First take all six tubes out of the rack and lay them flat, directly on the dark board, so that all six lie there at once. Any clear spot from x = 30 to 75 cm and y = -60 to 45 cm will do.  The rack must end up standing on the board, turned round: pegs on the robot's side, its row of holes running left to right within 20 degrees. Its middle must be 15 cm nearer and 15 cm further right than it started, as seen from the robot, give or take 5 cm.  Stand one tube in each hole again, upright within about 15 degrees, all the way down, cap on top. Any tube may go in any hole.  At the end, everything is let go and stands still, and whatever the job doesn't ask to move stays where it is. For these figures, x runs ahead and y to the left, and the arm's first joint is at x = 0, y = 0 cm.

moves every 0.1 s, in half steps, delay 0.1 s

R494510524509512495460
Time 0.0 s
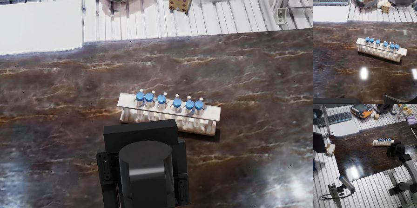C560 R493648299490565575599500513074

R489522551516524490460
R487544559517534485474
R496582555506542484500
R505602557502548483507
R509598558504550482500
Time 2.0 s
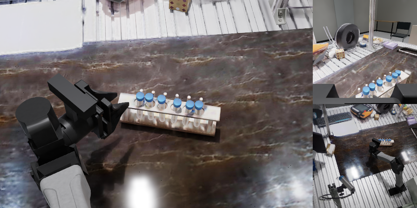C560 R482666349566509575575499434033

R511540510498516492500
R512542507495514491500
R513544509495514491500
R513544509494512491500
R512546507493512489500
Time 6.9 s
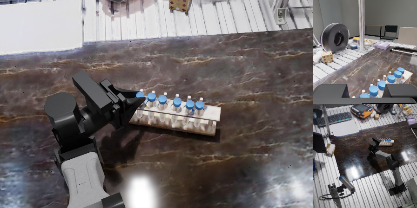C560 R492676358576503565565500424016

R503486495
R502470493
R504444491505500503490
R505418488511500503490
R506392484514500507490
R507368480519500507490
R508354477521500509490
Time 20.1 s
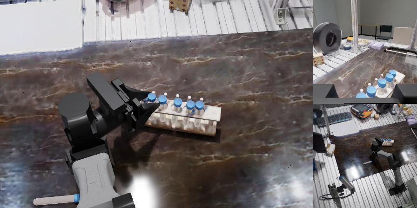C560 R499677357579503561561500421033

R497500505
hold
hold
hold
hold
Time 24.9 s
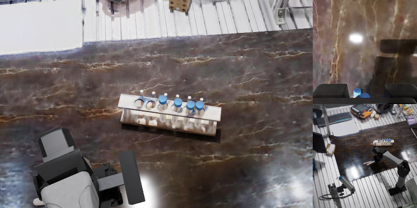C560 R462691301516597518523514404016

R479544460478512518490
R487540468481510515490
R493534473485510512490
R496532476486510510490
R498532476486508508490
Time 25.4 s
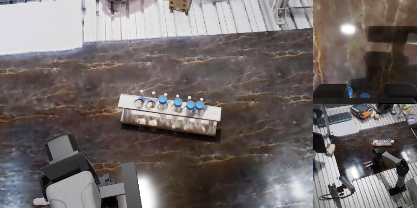C560 R458697297507599508517506402016

R498532476486508508490
R500530477488508507490
R500522477489506505490
R501516479491506505490
R503514481492504502490
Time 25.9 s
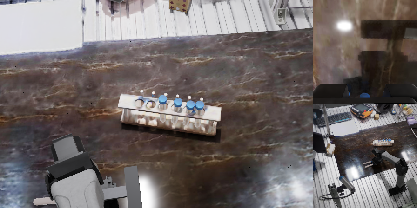C560 R457700297504600503515503401016

R503512481494504502490
R503514481494504502490
R503514481494504502490
R504508484494504502490
R500500494
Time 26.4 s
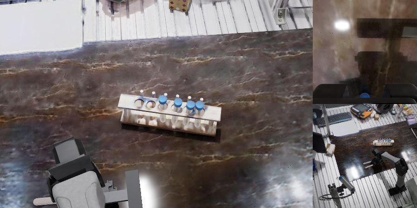C560 R458701295503600501514501401016

R501500496
R501500496
R501500496
R501500496
R501500496
R501500496
R501500496
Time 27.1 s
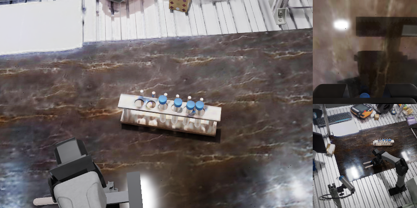C560 R458702295502600500512500401016

R501500496
hold
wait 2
R501500498501498498518
R500500500501498498518
R500500500499498498517
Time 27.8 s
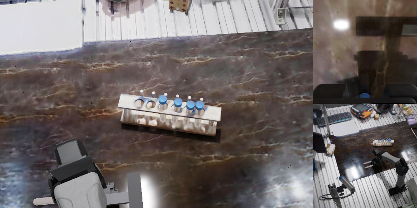C560 R458702294502600500512500401016

R498494509
R497494511
R497494511
R497494511
R500468516514490496500
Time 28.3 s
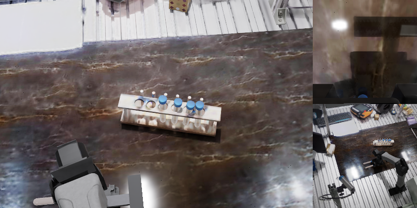C560 R458702293502600499512498401033

R504440522525480493500
R513434534534474489500
R517432541540468487500
R526444551543466482500
R532454558542466480500
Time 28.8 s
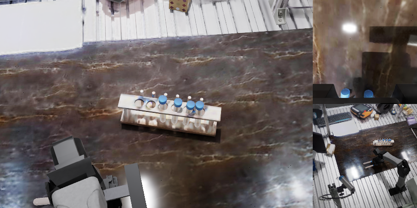C560 R460697296506599510522509403033

R541462553539468475500
R546466548536468472500
R553470544535470468500
R558474540532474465500
R562474539531478461500
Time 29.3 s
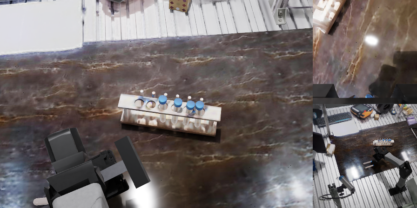C560 R464689310513590543547532418033

R562474539530480459500
R562472539530482457500
R565472541528484457500
R566472538527488455500
R566474536526492452500
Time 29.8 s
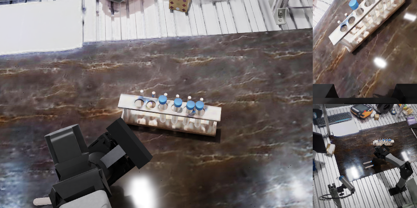C560 R470685321522575563563538432033

R565474534524496450500
R565474534523498448500
R565478534521502447500
R566488530517506446500
R568498529510512444500
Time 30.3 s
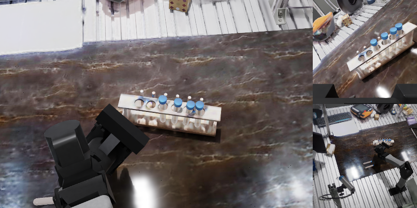C560 R478675334536546581576535446033

R567512528505518443500
R567520528501524442500
R567514526500526444500
R553514513495522458500
R549502514495524464500
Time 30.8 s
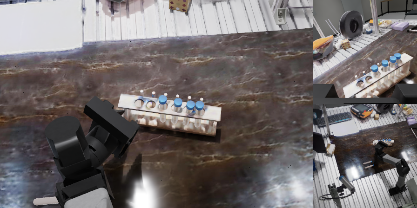C560 R486673343554522581579519442033

R544490524502526468500
R538486527505526472500
R540500518498524476500
R539510512492522479500
R536508511496520485500
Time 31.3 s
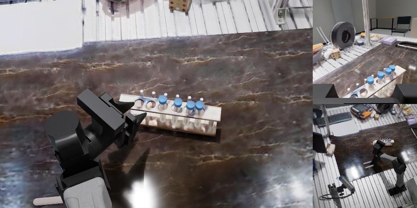C560 R491672347566510574574507433033

R532506512498518486500
R530506513499516488500
R528510513497516488500
R526512512497514490500
R523510508498510492500
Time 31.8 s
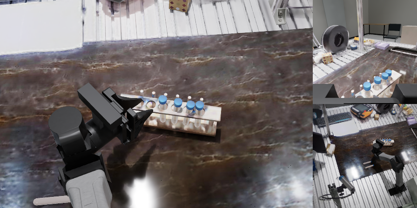C560 R495672350573504568568503427033

R518508504497508495500
R516506504497506497500
R512506505
R512508505
R509508504
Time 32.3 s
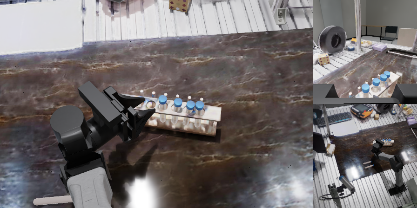C560 R496672350575503566566500425033

R507506502
hold
hold
hold
hold
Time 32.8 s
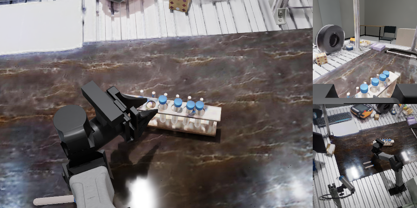C560 R498673350576503565565500424033

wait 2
R511506510
R519510518
R525514522
R517510516
R509508516500494500500
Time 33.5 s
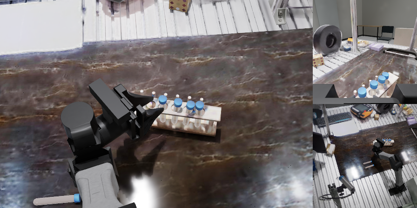C560 R502675352578502563563500422033

R503504518500492500500
R503506520500492500500
R507508519498492501500
R507508517498492501500
R505508517498492501500
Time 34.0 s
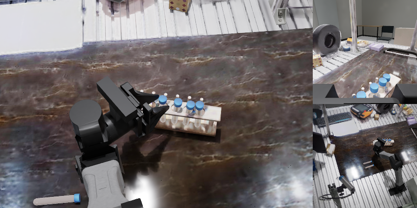C560 R504676354578502563563501422033

R502506516498492501500
R497506513498492501500
R494506510498494501500
R492504508498494501500
R491506506498494501500
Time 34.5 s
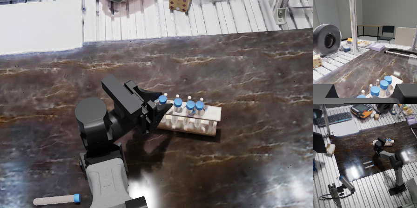C560 R506676356577502564564501423033

R493506504
R495504503
R496504501
hold
hold
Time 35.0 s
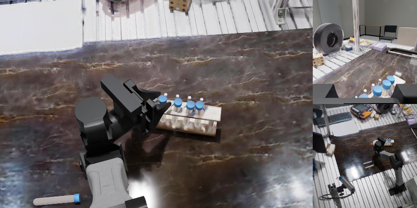C560 R505676356576503565565500424033

hold
R499502498500500500466
R499502498500500500466
R499500498500500500482
R499502498499500498485
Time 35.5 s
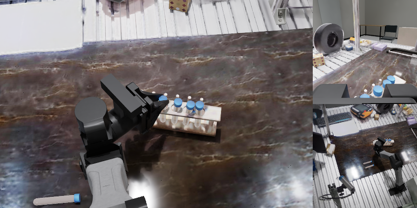C560 R505676356576503566566501424016

R499502498499500498485
R499502498499500498485
R501486496
R502470493500500500490
R502444491504500501490
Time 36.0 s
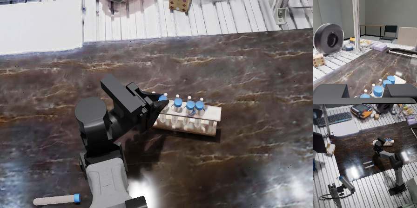C560 R505676357575503566566501424016

R503418487509500502490
R504392484516500504490
R505368480520500505490
R506358476522500506490
R509360471520502507490
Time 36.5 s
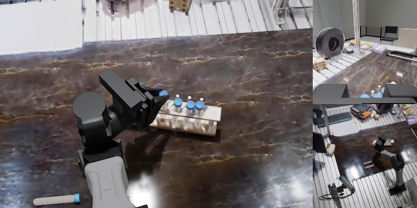C560 R505668356575502566566503425016

R503382472512496507490
R497400474507490511490
R489430476503482520490
R482452480502474531490
R474472482503472541490
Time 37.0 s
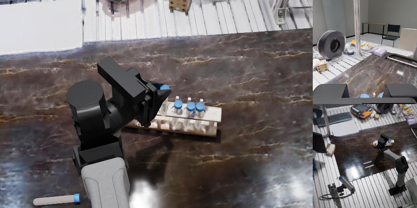C560 R505657351571509569570499428016

R473488484503474549490
R473498484500480554490
R471500485498484556490
R468492488499490558490
R465478493501494560490
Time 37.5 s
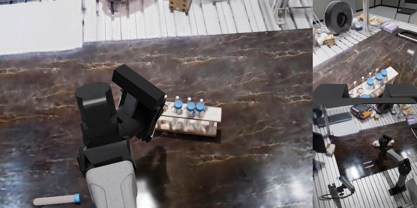C560 R500669344557539572578504437016

R464472495503500559490
R463478493501504558490
R464488491496508555490
R465498493492512554490
R465510495487514551490
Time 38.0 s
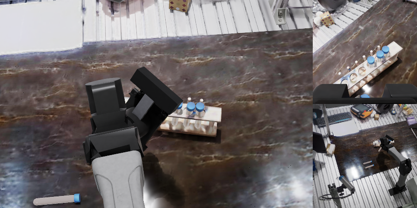C560 R495673339542564565573519434016

R467528494482518550490
R466538490480520549490
R466536488479522547490
R466530490481526544490
R467526492480528543490
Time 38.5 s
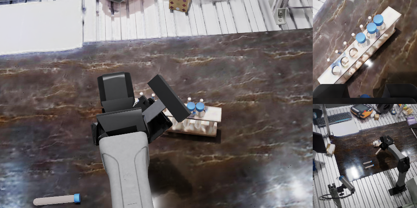C560 R490681334530583548561522424016

R469528492480530541490
R468530490479532539490
R470530487477534537490
R470530487476536535490
R473528493476536533490
